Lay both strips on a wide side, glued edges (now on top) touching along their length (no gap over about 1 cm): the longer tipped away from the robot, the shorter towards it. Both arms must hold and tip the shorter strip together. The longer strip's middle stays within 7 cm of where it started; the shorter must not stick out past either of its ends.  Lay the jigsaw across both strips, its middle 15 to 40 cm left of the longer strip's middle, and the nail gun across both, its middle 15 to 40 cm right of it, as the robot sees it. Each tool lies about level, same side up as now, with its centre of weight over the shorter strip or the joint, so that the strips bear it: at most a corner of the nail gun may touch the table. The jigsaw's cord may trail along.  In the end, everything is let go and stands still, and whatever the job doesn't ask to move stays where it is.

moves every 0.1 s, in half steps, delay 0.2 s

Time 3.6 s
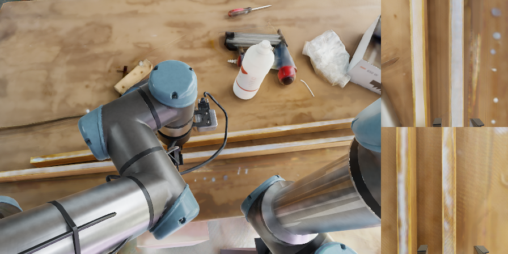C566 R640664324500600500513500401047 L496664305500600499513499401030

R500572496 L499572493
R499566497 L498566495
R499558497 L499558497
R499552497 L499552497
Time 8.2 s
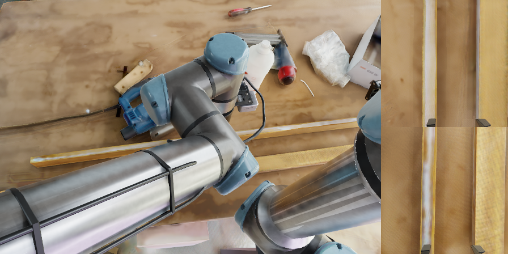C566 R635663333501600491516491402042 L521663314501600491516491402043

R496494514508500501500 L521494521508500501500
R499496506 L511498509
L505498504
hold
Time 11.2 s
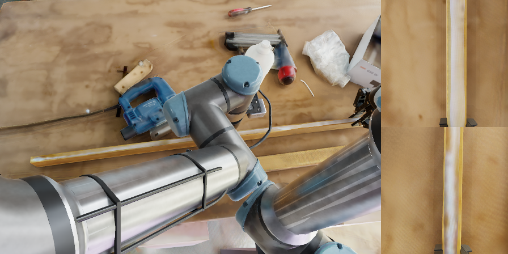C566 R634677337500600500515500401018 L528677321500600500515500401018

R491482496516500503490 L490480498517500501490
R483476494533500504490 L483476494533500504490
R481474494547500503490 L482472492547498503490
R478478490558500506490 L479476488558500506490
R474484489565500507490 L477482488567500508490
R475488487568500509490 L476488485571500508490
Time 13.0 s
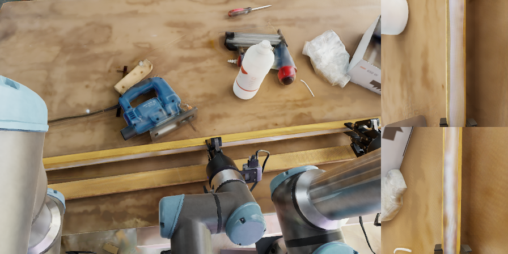C566 R628676332488565575510576435018 L521677315489566575510576435018

R501492483492500499512 L501492483492500499512
R502484470484500497511 L504486471486500498511
R505480459478500495500 L505480460479500497500
R510476439466500493500 L504476438466500493500
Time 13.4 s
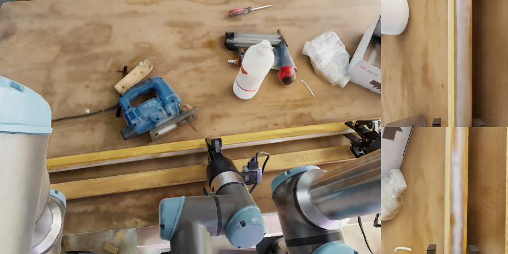C566 R627676331488565575510576435030 L521676315488565575510576435030

R514474421456500491500 L499476419455500493500
R520478397440500488500 L492478391437500489500
R524480379427500487500 L486480369425500486500
R525486371417500485500 L480486359417500485500
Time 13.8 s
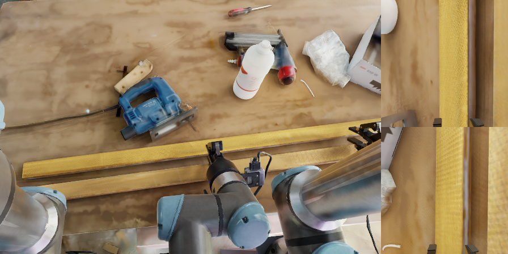C566 R629674325490575566512567426030 L521674308490574566511567426030

R525492366413500485500 L473490354413500483500
R522504378413500485500 L460502368413500485500
R518516392416500487500 L448512380416500487500
R513528416429500488500 L446528406428500490500
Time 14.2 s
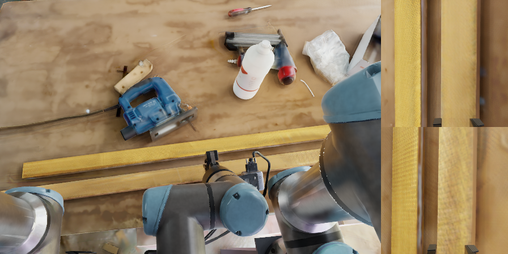C566 R631673310494592538515539409030 L519673292494592538514539409030

R509540436441500491500 L449538427441500491500
R506546461459500495500 L463544455459500493500
R504550482476500496500 L476548476476500496500
R500542504486500498500 L483542503486500496500
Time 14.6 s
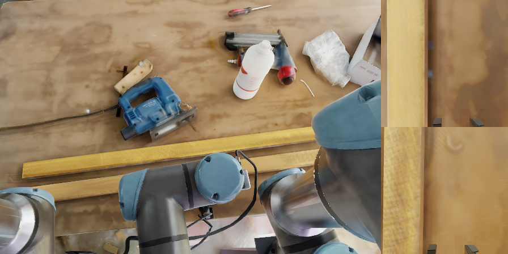C566 R633676299499600508516509402030 L513676280498600508516509402030

R496534524494502499500 L488536523494500499500
R491524540 L490524542
R490514552 L492514553
R493506560 L494506558
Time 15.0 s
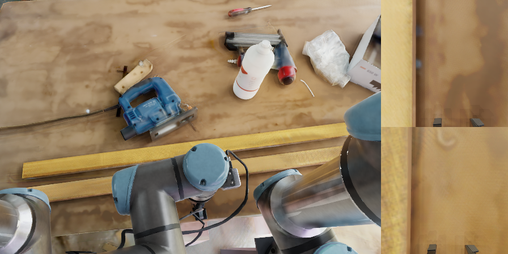C566 R633682298500600501516501401030 L510681279500600501516501401030

R493502560 L493502560
R493500556 L495500555
R493498550 L495498550
R495498540 L495498540
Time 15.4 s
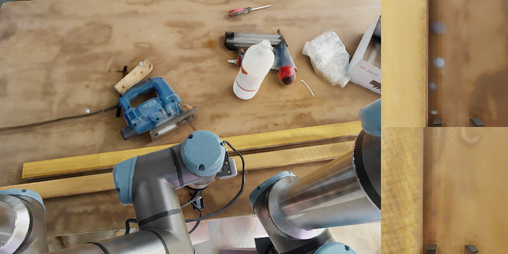C566 R632683305499600500515500401030 L509683286499600500516500401030

R498498530 L498498530
R498498519 L498498519
R500500511 L499498513
R499500506 L501498507
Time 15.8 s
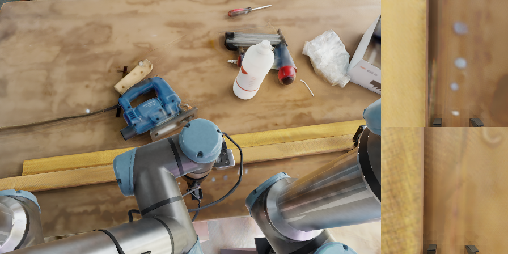C566 R631683310499600500515500401030 L508683291499600500516500401030

R500500504 L500498504
hold
hold
hold
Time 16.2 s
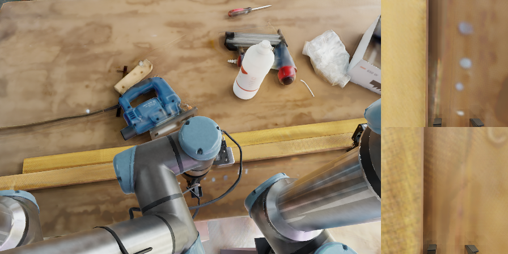C566 R631683311499600500515500401030 L508683292499600500516500401030

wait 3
R498480499 L501482498
R497462501 L501466498
R483442519 L496446509499506497500
R470430537 L493430521497512497500
R443430573499502502510 L483420547496526494512
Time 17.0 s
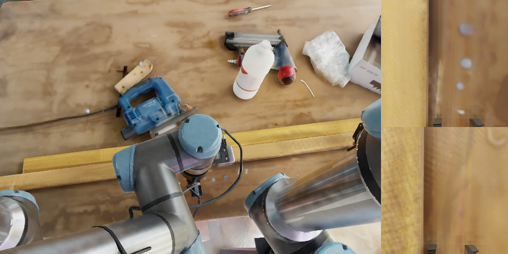C566 R631681311500600500515500401030 L508681292500600500516500401030

R421434603500506504510 L477414571495536491512
R398444634499508506518 L465416603494550489523
R382452660500512509518 L459418626495562487523
R369460674500514511521 L450426646494568484528
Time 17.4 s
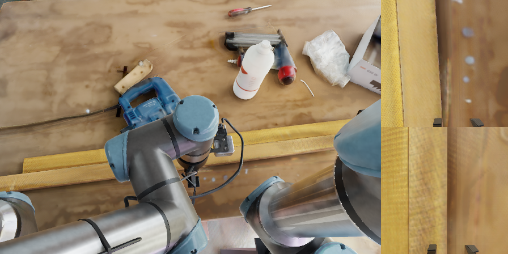C566 R625673319499600500514500401032 L507672297502600499507498400033

R363466684499514513516 L445434657495574482522
R359470687499514513514 L442450665493576481521
R358472690499516513510 L439462670493576481515
R358478690499516513506 L438476674493576481510
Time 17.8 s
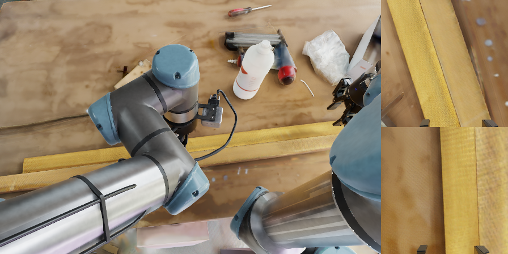C566 R611668339495600500509500400050 L501663313507600495479496402055

R355480691499516513500 L437486675493576481500
R356486690499516513500 L437496675493576481500
R358490690499516513500 L435504675492576483500
R369494674499514513500 L440508659494570484500
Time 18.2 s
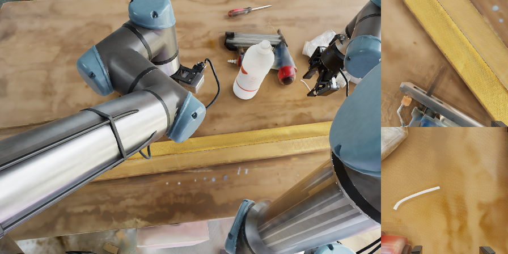C566 R594664362490600500503500400057 L494659334512599489449496414068

R381498657500512511500 L444510644493564486500
R405500624500510509500 L456510614494550489500
R426500596499508508500 L467510588495540491500
R450502563499506506500 L478508558496526494500
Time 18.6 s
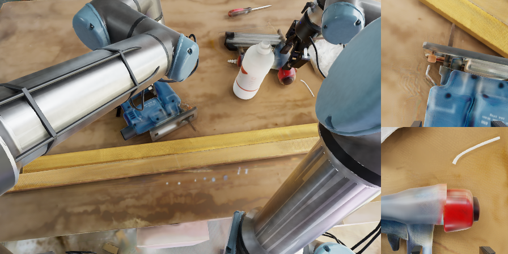C566 R579663384485599501496500400057 L487659354514597482426498433068

R470502537 L487506534497516497500
R483502519 L492504518499508497500
R491502509 L497502507
R497500503
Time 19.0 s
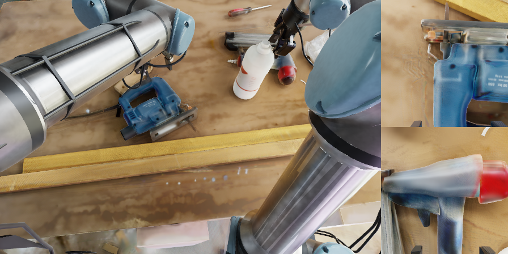C566 R572663393483599501494500400057 L484660362514597478418500443068

R497500501
hold
hold
hold
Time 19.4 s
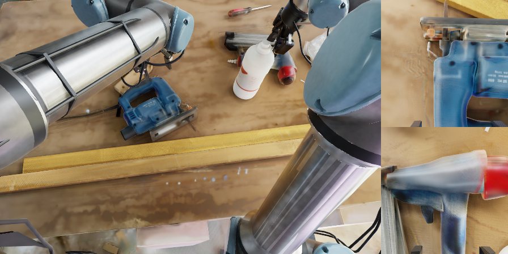C566 R571664394482598501493500400057 L484660363515596478417500444068

hold
R502510495 L504516495
R505520494501502498500 L509532491
R504532491 L511548485500498500500
R506540492501504498500 L513558482
R503544493 L512558483
R500544496 L511554485
R497544497 L510552487
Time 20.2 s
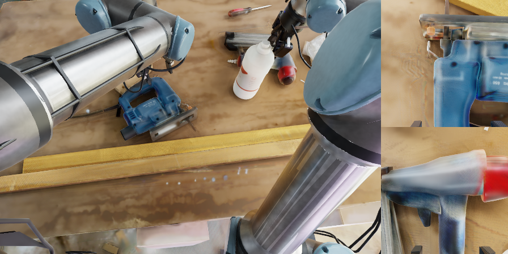C566 R571666393483598501493500400057 L485665362515597478417500444068

R496542498 L508548486
R494542499 L508548488
R494542499 L508548488
R494542499 L508546488
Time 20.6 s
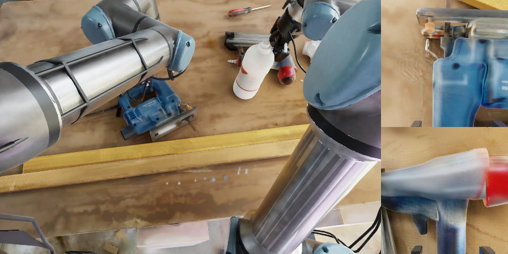C566 R571672393483598502492500400057 L486671360515597479418500443068

R494542499 L508546488
R494540499 L508544488
R493540501 L508544488
R494534499 L507538490
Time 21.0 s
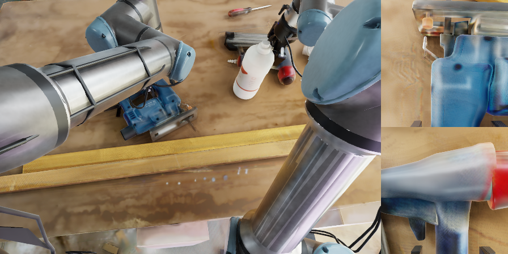C566 R570676393483598502492500400057 L487677359515597479418500443068

R496530500 L506532492
R496520500 L502522495
R498514499 L502512496
R498508499500500500460 L501506498499500502460
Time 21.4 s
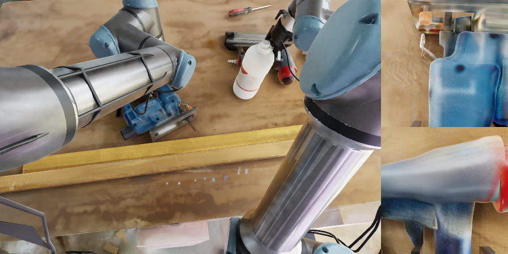C566 R570680393483598502492500400057 L487681358515597479418500443068

R500504500500500500460 L501502498499500502460
R500502500500500500460 L501500498499500502460
hold
R500500500500500500460 L500498500500500500460
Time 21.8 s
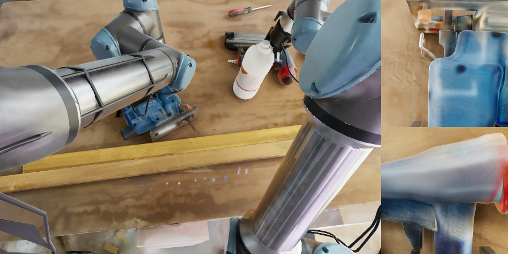C566 R569681393483598502492500400053 L488683358515596478418500443064

R500500500500500500460 L502498501501498498460
R500500500500500500460 L503496499493498492460
R500500500500500500460 L504494500484498486460
L506494496472498479490
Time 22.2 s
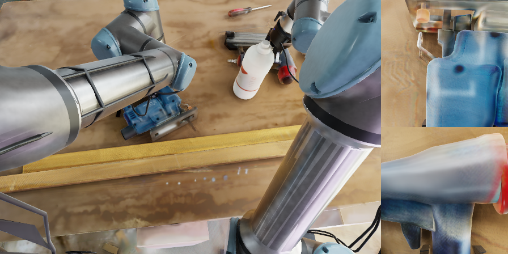C566 R569681393483598502492500400043 L488683357514597478418499443049

L506494496462500472490
R500496500 L504492495460500471490
R500494500 L505490494462500472490
R500488500 L504484495472500479490
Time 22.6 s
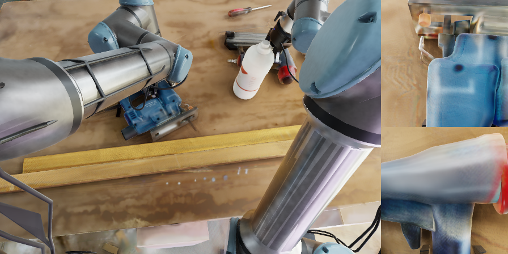C566 R569681393483598502492500400043 L488682357521593469418499443049

R500482500 L502478496481500485490
R500468500 L501466498491500491490
R501456503 L500456500
R502440505 L499446502502500501490
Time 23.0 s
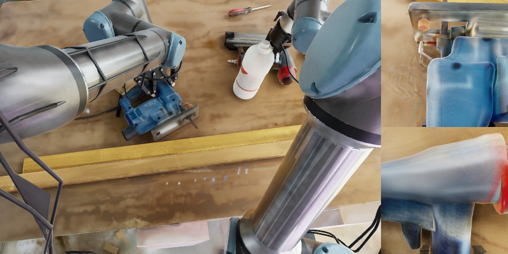C566 R569681392483598501492499400043 L489681356529585457418499443049

R502432505 L501434503505500502490
R502436505 L500438504507500503490
R502444505 L501444503507500503490
R501458503 L501460503
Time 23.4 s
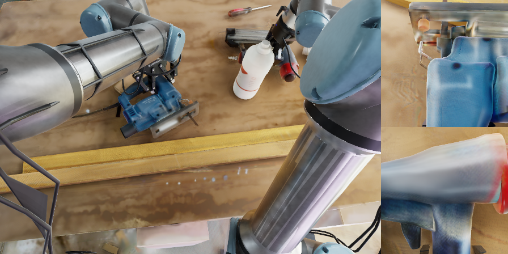C566 R569676392483598501492499400043 L488676356529585456418499443049

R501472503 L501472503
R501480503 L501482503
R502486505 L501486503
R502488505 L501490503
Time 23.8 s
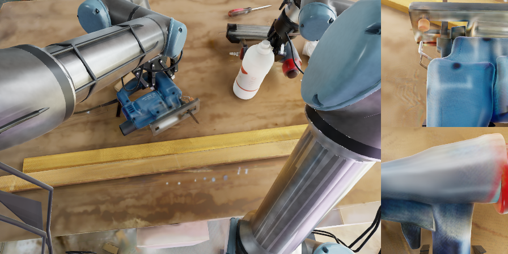C566 R569671392483598501492499400043 L488672356528586458418499443049

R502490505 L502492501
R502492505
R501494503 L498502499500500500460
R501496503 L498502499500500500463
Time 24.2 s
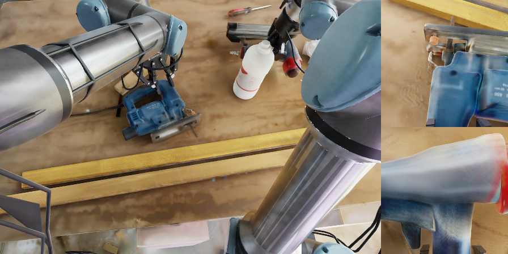C566 R569671392483598501492500400043 L489670356529587459418500443040

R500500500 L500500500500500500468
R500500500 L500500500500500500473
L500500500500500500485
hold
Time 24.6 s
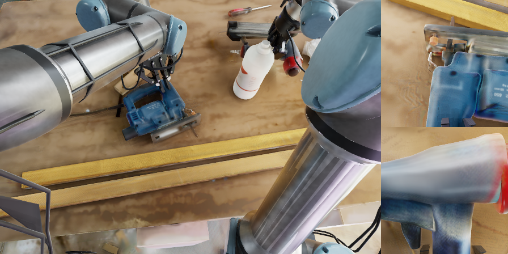C566 R569670393483598502492500400043 L489670356529587459418500443008

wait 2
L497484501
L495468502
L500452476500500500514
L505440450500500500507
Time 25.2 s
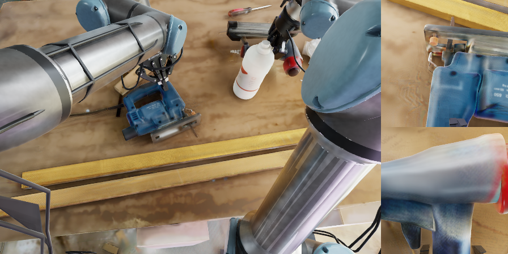C566 R569670393483598502492500400043 L489669356529587459418500443000

L521442400503492503516
L536448356503484508516
L546462323506464516518
L553476303509446524515
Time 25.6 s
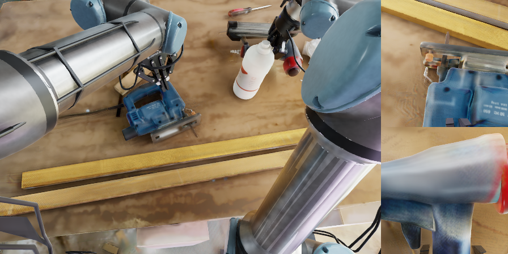C566 R569670393483598502492500400043 L489663351528587460418500442009

L556496293514426533518
L556510288515412540514
L555530290518402543510
L552544291519394546505
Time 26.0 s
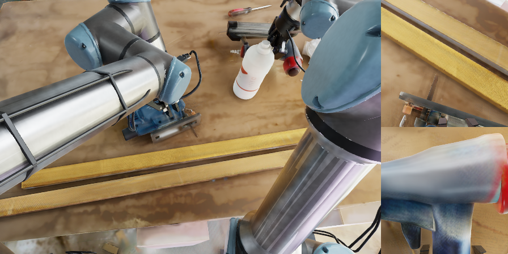C566 R569670393483598502492500400043 L496659328527591468432495427023

L551558293521390547500
L550568290522388549500
L547574302521392547500
L545578312522398545500
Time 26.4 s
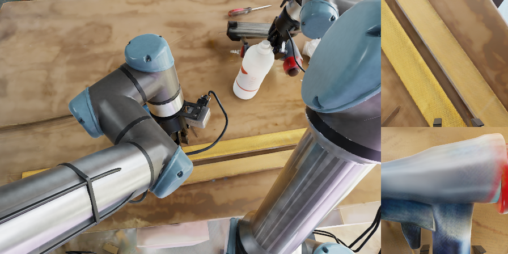C566 R569670393483598502492500400043 L502663305519597484466491407030

L536580347519416535500
L527580381516434527500
L517574422512454518500
L509568456507474510500
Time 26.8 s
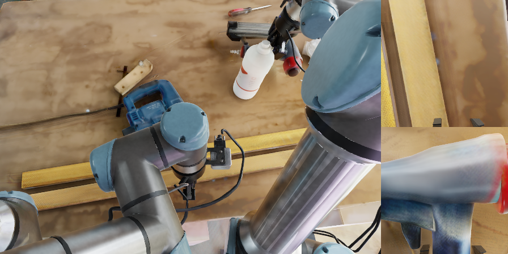C566 R569670393483598502492500400043 L507671285506600495504495400030

L504554477504486506500
L501542492501494503500
L500528496
L500518500
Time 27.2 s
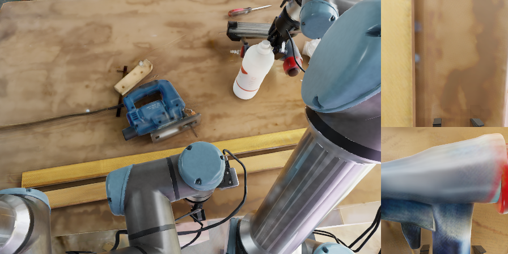C566 R569670393483598502492500400043 L509679277501600500518499402030

L500510500
L500506500
hold
hold
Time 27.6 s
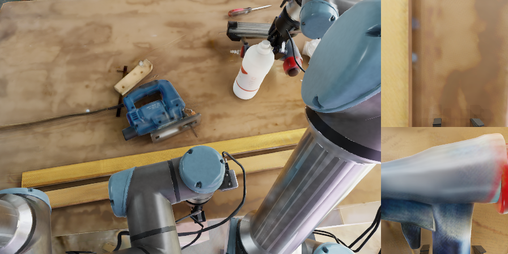C566 R569670393483598502492500400043 L509682277500600500519500402030

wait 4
L500502500
L500504500
L500506500
L500506500
L500508500
L500508500
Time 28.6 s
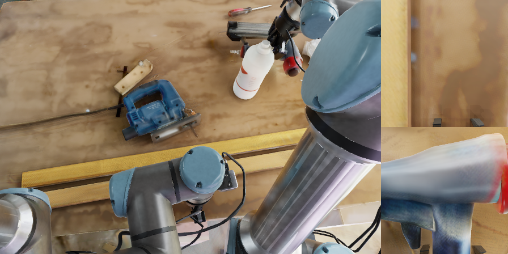C566 R569670393483598502492500400043 L509683277500600500519500402030

L500508500
L500508500
L500508500
L500508500
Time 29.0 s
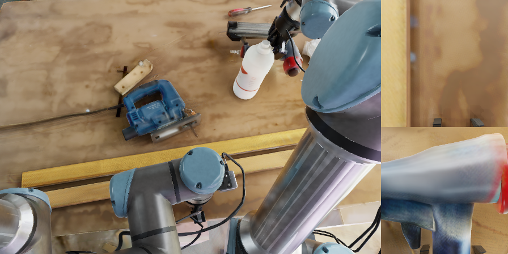C566 R569670393483598502492500400043 L509684277500600500519500402030

L500508500
L500500500
hold
L500498500
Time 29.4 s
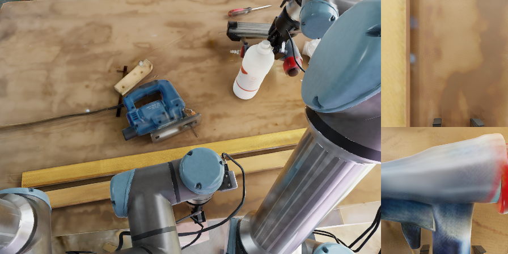C566 R569670393483598502492500400043 L509684277500600500519500402030

L502496501
L502496501
L499492506
L497488512
L494486524
L493488534
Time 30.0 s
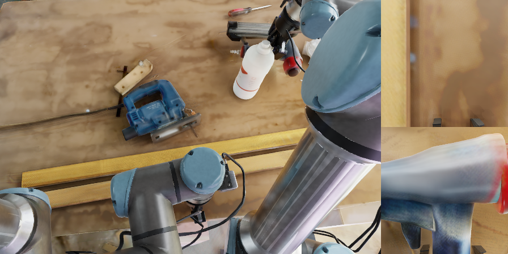C566 R569670393483598502492500400043 L509684277500600499519500402030

L493490541
L492494542
L493496541
L494498539
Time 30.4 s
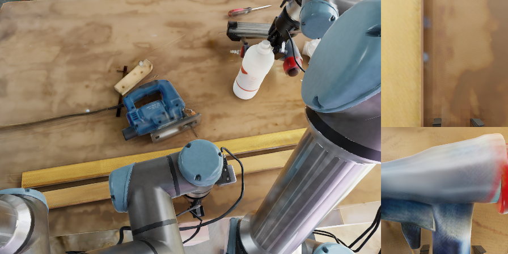C566 R569670393483598502492500400043 L508683281500600499519499402030

L495498531
L495498526
L496498518
L499498513
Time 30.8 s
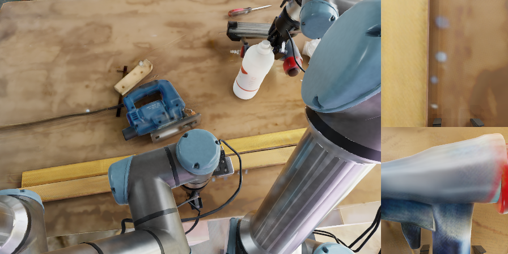C566 R569670393483598502492500400043 L508682285500600499519499402030

L499498506
L500498504
hold
hold
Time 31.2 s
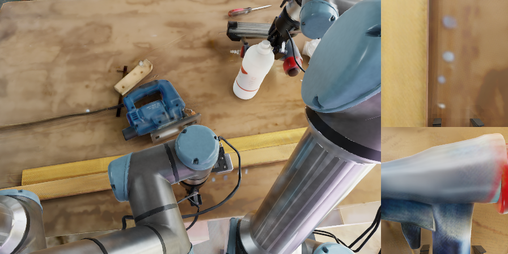C566 R569670393483598502492500400043 L507682287500600499519499402030

R523484493 L501480503
R545468483 L501462503501502498500
R583452467 L496438518502512496500
R611438453 L492422533500520496500
R634440431500494500490 L482412569497538492515
R650442414500488500490 L476406599496554489515
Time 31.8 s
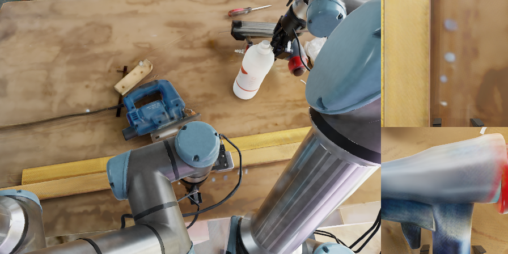C566 R574667391483598502492500400043 L507679288500600500518500402030

R651452392500474500490 L466410634493570486528
R650462376500460500490 L459414659492582483528
R634476356500442500490 L455428679491590481530
R621486342500428500490 L450440690491594481523
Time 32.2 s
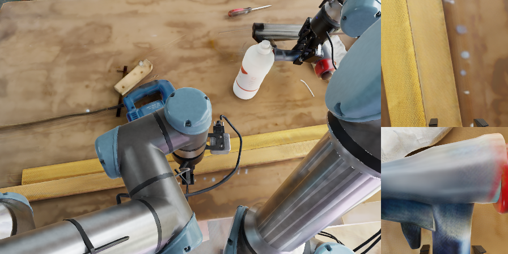C566 R591660382483598501497500400043 L505668298504600498497498400041

R599500328500416500490 L448456698492596479517
R580512317500408500490 L446470704492596479510
R551526308500404500490 L444486703492596479505
R528538305497402501490 L443496705492596479500
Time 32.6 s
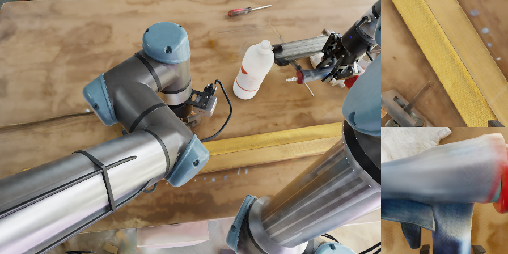C566 R607658364483599496524500403043 L499660321509599491460496409065

R503552308497402501490 L447504687491588481500
R485562314497402501490 L453508669492580483500
R474570337500414500490 L462508634493564486500
R469574359500424500490 L471508603494550489500
